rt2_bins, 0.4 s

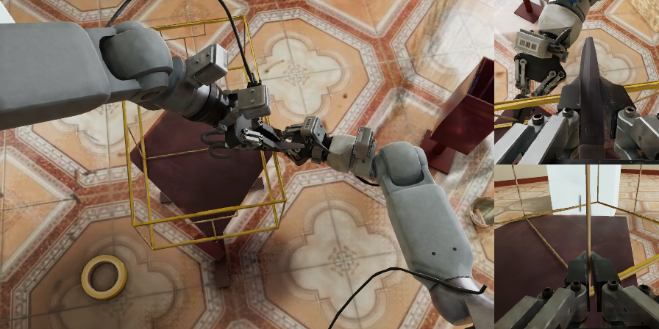R 574 46 319, 21 96 -18, 98 -21 1, 5. L 481 2 465, 4 -68 -73, -98 -16 9, 16. Camera 127 4 1186, 39 6 -92, 14 -99 0

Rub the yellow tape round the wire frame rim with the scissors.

0 128 128 128 128 128 128 255 118 124 128 127 127 118 255
